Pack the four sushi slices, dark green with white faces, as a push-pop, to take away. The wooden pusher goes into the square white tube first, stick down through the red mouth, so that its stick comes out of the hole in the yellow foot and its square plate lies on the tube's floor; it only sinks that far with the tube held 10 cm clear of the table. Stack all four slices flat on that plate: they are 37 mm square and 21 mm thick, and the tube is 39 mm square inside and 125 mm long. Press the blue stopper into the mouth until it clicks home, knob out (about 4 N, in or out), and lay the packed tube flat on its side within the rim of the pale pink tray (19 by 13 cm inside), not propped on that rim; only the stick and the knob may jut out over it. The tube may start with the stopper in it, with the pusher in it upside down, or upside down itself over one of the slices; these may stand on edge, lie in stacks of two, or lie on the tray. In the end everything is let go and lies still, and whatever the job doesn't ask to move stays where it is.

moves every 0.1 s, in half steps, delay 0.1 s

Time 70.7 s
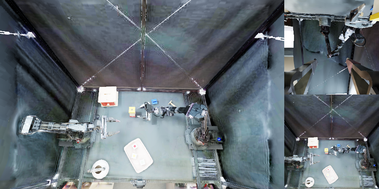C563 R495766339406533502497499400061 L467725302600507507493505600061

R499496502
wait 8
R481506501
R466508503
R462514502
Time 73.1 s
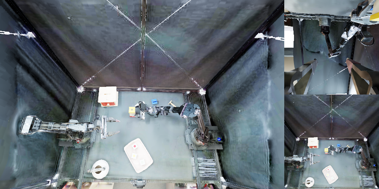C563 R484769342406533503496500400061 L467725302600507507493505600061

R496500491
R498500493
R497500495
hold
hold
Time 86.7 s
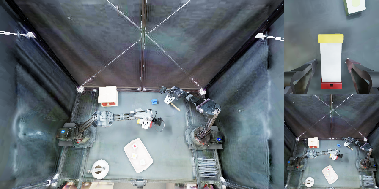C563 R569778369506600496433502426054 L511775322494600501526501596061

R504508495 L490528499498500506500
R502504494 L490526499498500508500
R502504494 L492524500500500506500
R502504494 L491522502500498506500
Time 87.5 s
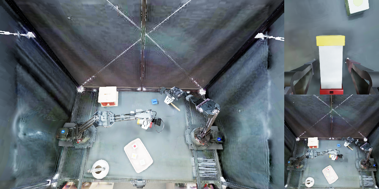C563 R569779368506600496433501426054 L510778323491600501527502596061

hold
hold
hold
hold
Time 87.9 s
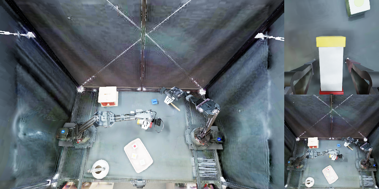C563 R569779368506600496433501426054 L510779323491600501526502597061

hold
R500500500501500498460 L501500498500500500460
R501502498501500498460 L500500500500500500460
R500500500501500498460 L501500498500502500460
R500500500500500500465 L502498501498500499460
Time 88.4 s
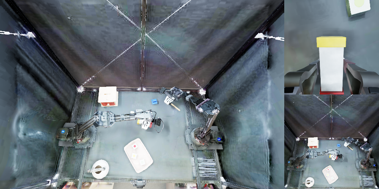C563 R569779368507600496433502426036 L510779323491600501526502597043

R500500500500500500465 L502498499498502499460
R500500500500500500465 L501500498500502500460
R500488500 L500486500
R500474500 L501470502
R499462502 L502464501506500485490
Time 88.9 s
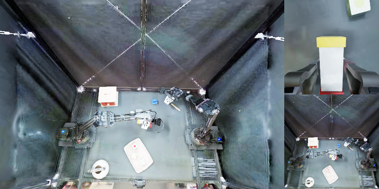C563 R569779368508600495433501426036 L509778322490599500526502597043

R496450507 L506456502513500470490
R484430504517506507490 L505456495515502461490
R475414501530512513490 L501460490515502461490
R474424497528510512490 L501468488511504468490
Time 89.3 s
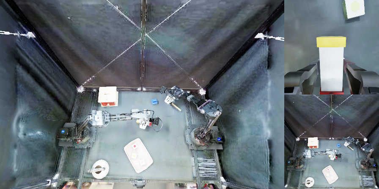C563 R569772367507600498431503428036 L508774324504600507525492597043

R471434486526510511490 L502472486508504471490
R465434478526514510490 L499474487509504469490
R463434477526512510490 L499474487509504469490
R456436471526510510490 L498476485507506469490
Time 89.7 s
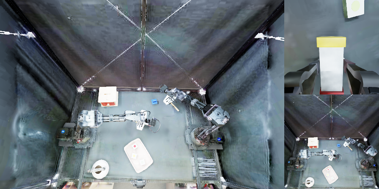C563 R563762364503599513425510435036 L508772323520597513524483596043

R456438471528512510490 L496476484507506469490
R453436468528510512490 L498478485507506469490
R450438465528510510490 L498478485504504470490
R452440465526512510490 L496480484502506470490
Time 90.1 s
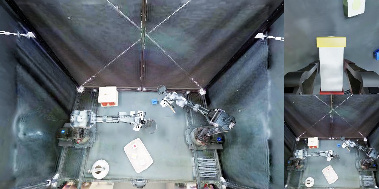C563 R555752358499596528419516444036 L506769322537592516522475594043

R448438464528510510490 L497480482502506470490
R445436466528510510490 L496482484502506470490
R443434467528510512490 L496482484500506469490
R441434467528512512490 L495484482500508471490
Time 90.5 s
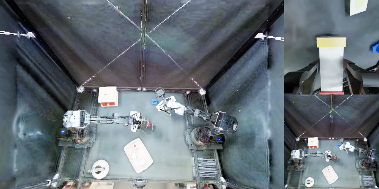C563 R547745351499591542414520453036 L505767320552584516520470593043

R457448482522506510490 L497486489500504479490
R458450480521506508490 L497490489499504481490
R452448478524510509490 L495490488498504477490
R441444467526512510490 L493488490497506472490
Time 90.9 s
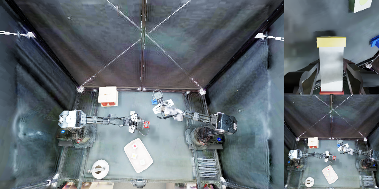C563 R539737345497585553410521461036 L504766318563577514519467593043

R455460477519506507490 L496490493497504481490
R457462477519508505490 L495490496497504482490
R452456478524512509490 L493492494493504479490
R439450464528512510490 L491492493493504475490
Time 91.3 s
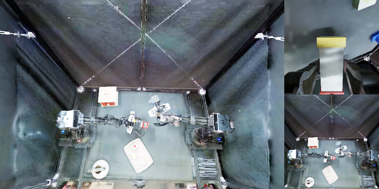C563 R531731340498578563407522470036 L503765317572569511518466592043

R435448459528510510490 L492490492493504473490
R436450461528514510490 L490490491491504473490
R439452464528514510490 L490492491491504474490
R440450462530514513490 L490494491490504476490
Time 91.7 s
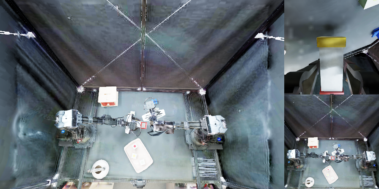C563 R521725332499567574404521480036 L501764315582558507515468593043

R439452460530514513490 L488496490488504476490
R444454463528514512490 L488498492488504478490
R443456461528514512490 L488502492484504477490
R441456460532516513490 L484508489482506476490
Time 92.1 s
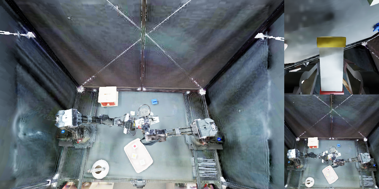C563 R511719325503555584402518491036 L500762314589545501513471595043

R456464471526514511490 L488510490484504483490
R457468469525514513490 L486510492482504482490
R453466468527516516490 L484514489479506479490
R450472463531518515490 L484514489472506475490
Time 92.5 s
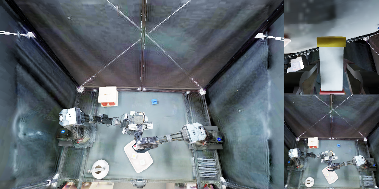C563 R502716318508542591401514502036 L498762313594532495513478597043

R456478465531516515490 L484516489471506477490
R473482478523512513490 L488514492480504484490
R483492487520510512490 L490516493481504486490
R490496493520512512490 L491520495480504488490
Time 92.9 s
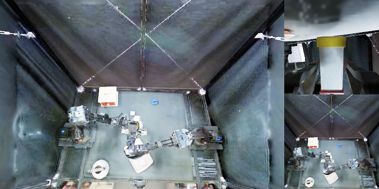C563 R495716312513528595401508512036 L497763311598518488514489598043

R490500493520512512490 L492518498480504490490
R491498493518510511490 L492516500484502491490
R493492494514506510490 L494514498487502494490
R499484498508504508490 L497514497493500496490
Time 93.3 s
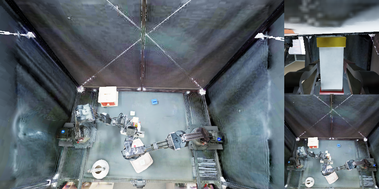C563 R492719311518519596402503518036 L496765311598511485515498599043

R501480498504502507490 L500516500
R502478501502502507490 L500520500
R502478501502500507490 L500522500
R504480501503500505490 L501516498
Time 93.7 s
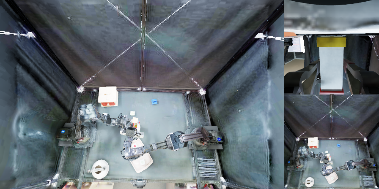C563 R492719311519518597402502519036 L495768311598510485515500599043

R504478501503500505490 L501506498
R504480501 L500504500
R502484501
R503486503
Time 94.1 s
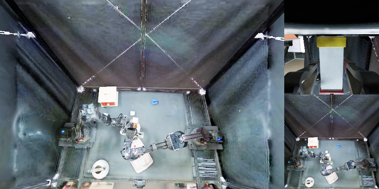C563 R492719311519517597402501519036 L495769311598509485515500599043

R504486501 L502504501
R502490501
R502496501
hold
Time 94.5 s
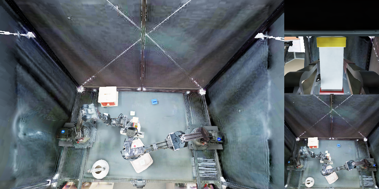C563 R492717311519517597402500519036 L496769311598509485515500599043

hold
hold
hold
R499512498492498506490
R497520495482496512490
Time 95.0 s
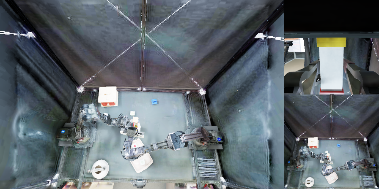C563 R492717311518517597402499519036 L496769311598509485515500599043

R497532497485496508490
R497538495491498502490
R498536499
R498532499
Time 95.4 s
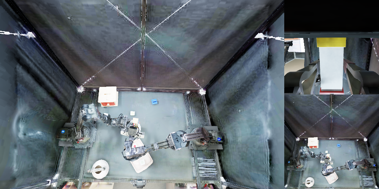C563 R492722310516525596402496518036 L496769311598509485515500599043

R500530500
R500528500
R500526500
R498524499
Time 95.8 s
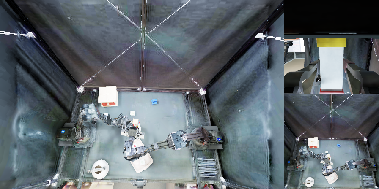C563 R492725310516525595402496518036 L496769311598509485515500599043

R498526499
R498522499
R498518499
R498514499
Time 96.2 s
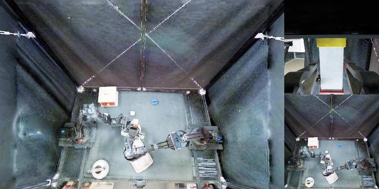C563 R492727310516525595402495518036 L496769311598509485515500599043

R498512499
R500512500
R498512499
R498512499
R498510499
R500510500
R500506500
R498504499
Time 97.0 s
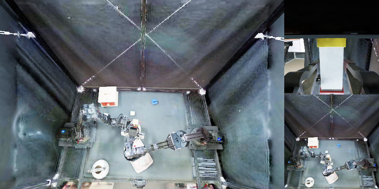C563 R492728310516525595402496518036 L496769311598509485515500599043

R500506500
hold
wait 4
R504528501508498500490
R508550502514498502490
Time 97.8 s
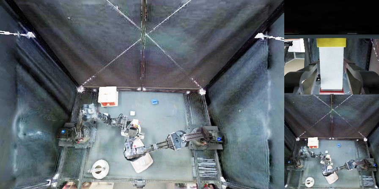C563 R492730310516525596402496517036 L496769311598509485515500599043

R508550502514498502490
R504546499508498500490
R501542498
R501536496
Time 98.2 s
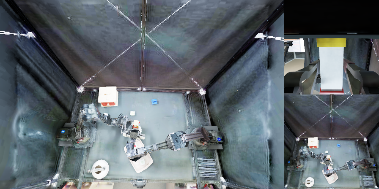C563 R493738311515519597402494516036 L496769311598509485515500599043

R501532498
R501526498
R501522496
R501520496
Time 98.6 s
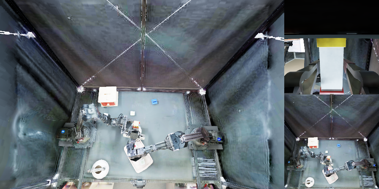C563 R493743311514518597401494516036 L496769311598509485515500599043

R501518496
R501520496
R501516496
R501510498
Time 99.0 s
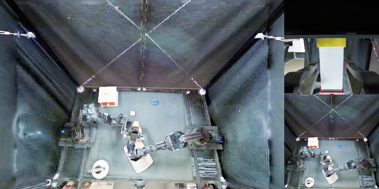C563 R493746311514518597401494516036 L496769311598509485515500599043

R501506496
R501504496
R501502496
hold
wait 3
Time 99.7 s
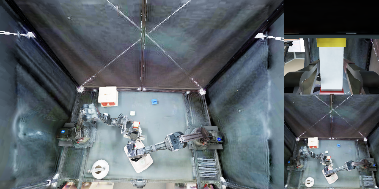C563 R493747311514518597401494516036 L496769311598509485515500599043

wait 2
R500498500500500500519
R499496502500500500519
R500482500500500500516
R499468502
